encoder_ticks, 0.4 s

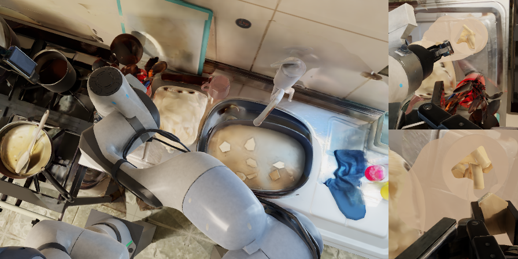R joints 21 18 36 -107 -6 125 38, 353 284 383, -5 11 -99, -35 93 12, 23. L joints 0 -18 28 -95 -2 68 26, 332 434 694, -10 -23 -97, 0 97 -24, 88. Camera 186 -1 1368, 22 7 -97, 30 -95 0
2286,2252,2460,831,1977,3473,2482,23,2053,1840,2367,971,2028,2821,2348,88

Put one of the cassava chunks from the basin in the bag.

2306,2319,2445,791,1921,3577,2514,0,2053,1840,2367,971,2028,2821,2348,88
